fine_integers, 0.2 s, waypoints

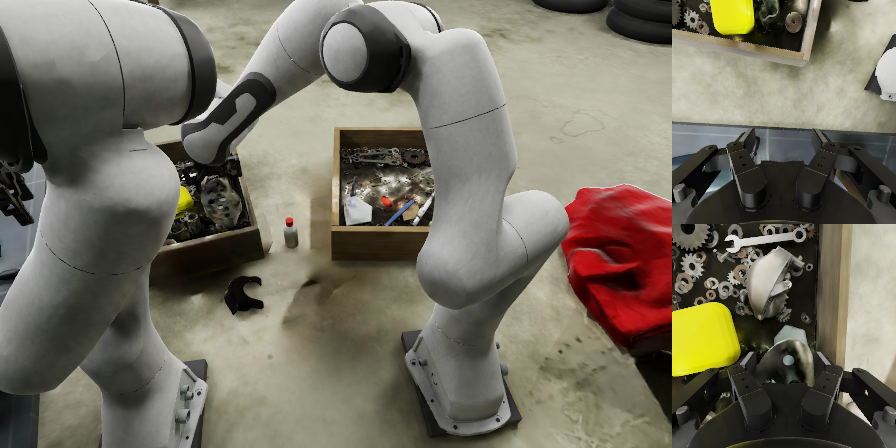R 488 187 120, 11 4 -99, 17 -98 -2, 70. L 292 503 273, 0 0 -100, -94 -34 -1, 70. Camera -356 -4 794, 70 -10 -71, -14 -99 0
48843,18723,11956,-30953,-2699,-1819,7042,29169,50327,27303,-25687,17977,-11,6979

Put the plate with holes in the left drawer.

49310,19151,11339,-30757,-3637,-1914,3040,29162,50318,27299,-25672,17985,-7,6967
